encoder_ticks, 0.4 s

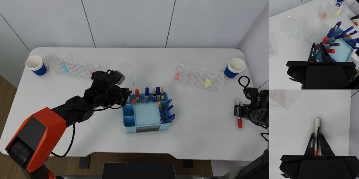R joints -28 112 -45 -4 9 -20, 330 -472 11, 51 -5 -86, -9 -100 1, 14. L joints -34 110 -66 -8 -13 -4, 363 34 128, 54 -62 -56, -66 -73 17, 13. Camera 5 -5 853, 45 1 -89, 1 -100 -1
1726,3317,1539,2005,2155,1825,14,1656,3304,1296,1956,1898,2001,13

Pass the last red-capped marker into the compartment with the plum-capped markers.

1733,3296,1501,2078,2157,1833,0,1656,3304,1302,1950,1898,1999,24
